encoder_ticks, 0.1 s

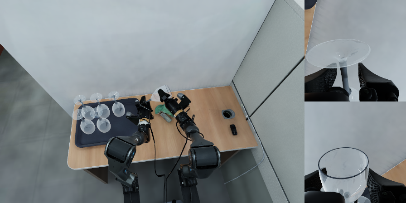R joints -5 79 -29 -35 -47 86, 381 -74 242, 92 39 -5, 14 -45 -88, 73. L joints -33 92 -26 -26 -60 -106, 384 28 192, 99 -13 -5, 11 46 88, 40. Camera -173 26 1047, 54 -4 -84, -11 -99 -3
1993,2951,1718,1649,1513,3028,73,1675,3098,1749,1748,1368,847,40

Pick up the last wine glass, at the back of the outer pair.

1993,2951,1718,1649,1513,3028,63,1675,3098,1749,1748,1369,847,35
